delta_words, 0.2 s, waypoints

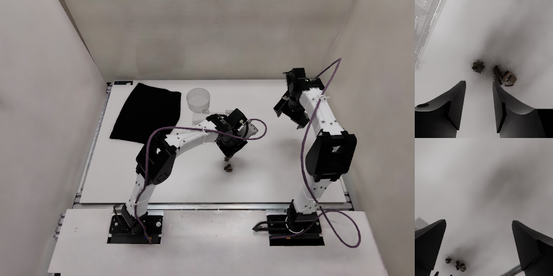R 339 788 571, 29 91 29, 71 -1 -70, 86. L 83 885 475, 32 92 21, 53 1 -85, 37. Camera 954, -1 85 52, 100 1 0

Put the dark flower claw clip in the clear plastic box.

R right 0 close 1 L left 1 down 12 near 2 tipaway 0 open 1
